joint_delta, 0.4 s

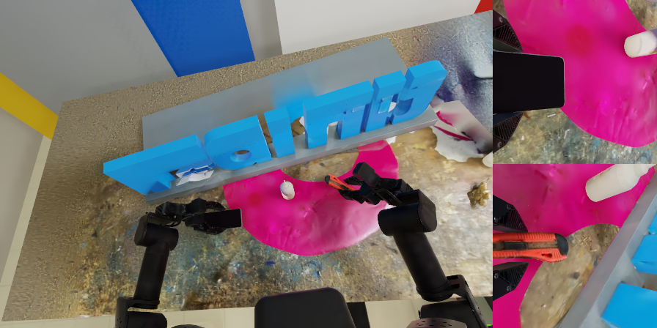R joints -9 -24 7 -114 23 55 68, 480 -190 53, 40 50 -77, 78 -63 0, 37. L joints -13 51 -13 -92 -3 7 -83, 408 288 42, 0 -58 -82, -100 0 0, 74. Camera 146 -40 1091, 42 19 -89, -5 -97 -23

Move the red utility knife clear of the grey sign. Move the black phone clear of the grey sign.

R500500500500500500500463 L590501521366537624617458
